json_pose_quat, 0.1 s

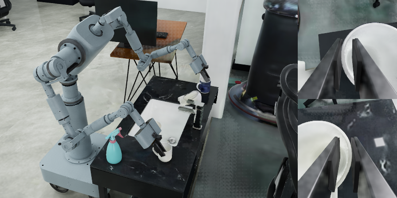R 592 -353 70, 64 -9 -76, -15 -99 -1, 13. L 667 442 83, 60 -11 -79, -18 -98 0, 12. Camera 922 -1472 1206, -28 78 -56, 94 34 0
{"right": {"position": [0.592, -0.353, 0.070], "rotation": [0.022, 0.935, -0.072, 0.345], "gripper": 0.013}, "left": {"position": [0.667, 0.442, 0.083], "rotation": [0.030, 0.942, -0.084, 0.323], "gripper": 0.012}}

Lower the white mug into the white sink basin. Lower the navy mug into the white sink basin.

{"right": {"position": [0.591, -0.353, 0.077], "rotation": [0.023, 0.936, -0.072, 0.344], "gripper": 0.000}, "left": {"position": [0.666, 0.442, 0.089], "rotation": [0.030, 0.943, -0.083, 0.321], "gripper": 0.000}}
